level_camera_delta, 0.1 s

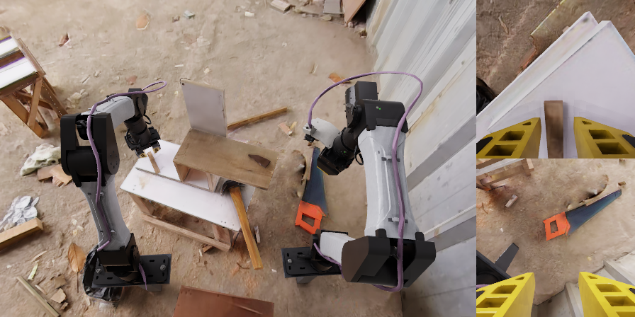R 234 621 386, -9 97 23, 62 -13 77, 35. L -308 828 545, 2 100 -1, 87 -1 48, 26. Camera 1132, 0 85 53, 100 0 0

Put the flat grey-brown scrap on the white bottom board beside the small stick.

R500500500500500500499 L500504505501500501499
